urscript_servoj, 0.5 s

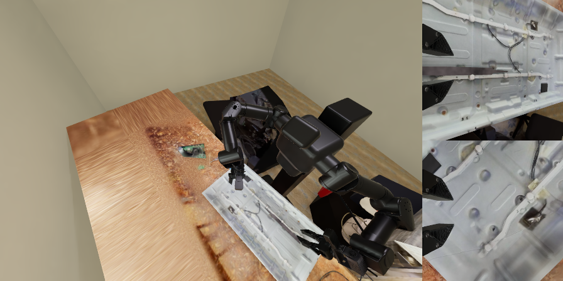R joints 71 -153 -67 -104 -132 66 -30, 350 -72 95, 0 1 -100, 87 -50 0, 36. L joints 60 35 55 -128 14 3 -84, 177 361 105, 18 -63 -75, -96 -27 0, 37. Camera 699 270 1139, -27 -56 -78, -90 43 0
servoj([1.2306, -2.6784, -1.1721, -1.8135, -2.3001, 1.1519, -0.5262]) # right
rq_move(166) # right
servoj([1.0432, 0.6181, 0.9649, -2.2353, 0.2490, 0.0453, -1.4702]) # left
rq_move(164) # left

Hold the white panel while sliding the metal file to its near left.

halt
